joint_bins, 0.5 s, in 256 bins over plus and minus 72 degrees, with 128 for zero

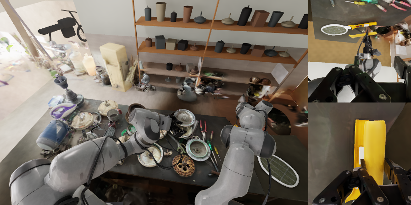R joints -18 46 -24 -82 24 123 92, 590 -729 96, 3 3 -100, 65 -76 0, 36. L joints -31 -17 -16 -135 -74 152 87, 388 -159 412, 21 -79 -57, 97 26 0, 62. Camera -101 -4 1111, 71 2 -71, 3 -100 0

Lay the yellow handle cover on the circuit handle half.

128 135 126 137 127 125 136 1 129 125 130 126 129 125 128 177
